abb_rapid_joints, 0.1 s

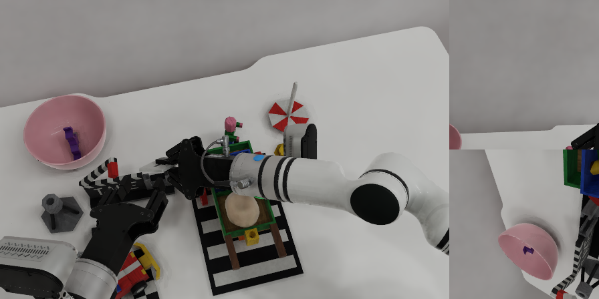R joints 27 117 -120 -77 56 26 105, 427 82 175, 51 73 -45, -77 16 -62, 5. L joints 13 -97 129 108 26 -5 -68, 376 119 219, 82 -48 -32, -40 -87 28, 46. Camera 111 68 804, 45 -11 -89, -25 -97 0
T_ROB_R: MoveAbsJ [27.0,116.8,-120.0,-77.2,55.7,25.6,105.1], vmax, fine, tool0;
T_ROB_R: g_MoveTo 4.5;
T_ROB_L: MoveAbsJ [13.5,-96.7,129.4,108.2,25.7,-5.4,-67.9], vmax, fine, tool0;
T_ROB_L: g_MoveTo 45.8;

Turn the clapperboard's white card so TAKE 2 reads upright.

T_ROB_R: g_MoveTo 0.0;
T_ROB_L: MoveAbsJ [11.3,-99.1,128.8,105.9,22.4,-6.1,-64.2], vmax, fine, tool0;
T_ROB_L: g_MoveTo 46.6;
